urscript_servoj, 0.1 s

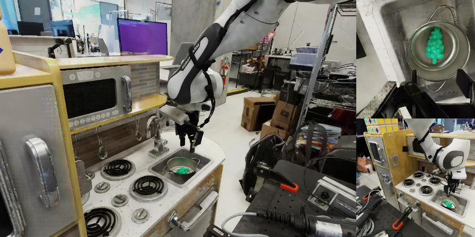R joints -10 59 -6 -84 8 143 82, 674 -189 152, 1 0 -100, 98 -20 1, 55. Camera 231 398 559, 60 -71 -36, -75 -66 5
servoj([-0.1784, 1.0287, -0.1045, -1.4656, 0.1365, 2.4999, 1.4254])
rq_move(89)

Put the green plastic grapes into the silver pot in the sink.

halt
